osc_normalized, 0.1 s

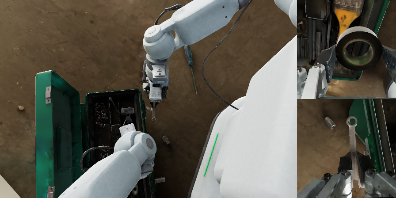R 296 -104 174, -12 41 -90, 92 38 6, 9. L 257 139 217, -4 11 -99, -77 -64 -4, 58. Camera 218 146 1100, 11 -28 -95, -93 -37 0

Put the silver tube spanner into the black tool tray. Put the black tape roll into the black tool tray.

[0.055, 0.056, 0.017, -0.005, 0.002, 0.016, 1.00, 0.043, 0.036, -0.001, 0.004, -0.004, 0.042, 0.67]
